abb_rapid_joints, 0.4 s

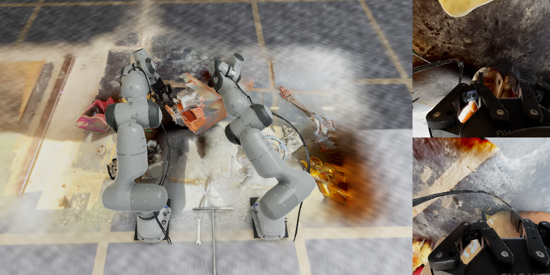R joints -146 -68 141 -58 67 111 -150, 750 -26 54, -1 43 -90, -67 -68 -32, 45. L joints -2 49 9 -71 -25 96 147, 653 256 103, -34 -35 -87, 73 -69 -1, 46. Camera -193 16 1232, 46 0 -89, -2 -100 -1
T_ROB_R: MoveAbsJ [-145.7,-67.7,141.1,-58.3,67.5,111.0,-149.9], vmax, fine, tool0;
T_ROB_R: g_MoveTo 45.1;
T_ROB_L: MoveAbsJ [-2.3,49.1,8.5,-71.1,-25.1,96.0,146.6], vmax, fine, tool0;
T_ROB_L: g_MoveTo 45.8;

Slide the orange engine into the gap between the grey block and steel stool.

T_ROB_R: MoveAbsJ [-144.7,-67.4,139.9,-59.8,66.0,109.9,-148.7], vmax, fine, tool0;
T_ROB_R: g_MoveTo 45.9;
T_ROB_L: MoveAbsJ [-2.7,48.1,8.1,-75.7,-25.4,99.8,147.7], vmax, fine, tool0;
T_ROB_L: g_MoveTo 45.6;
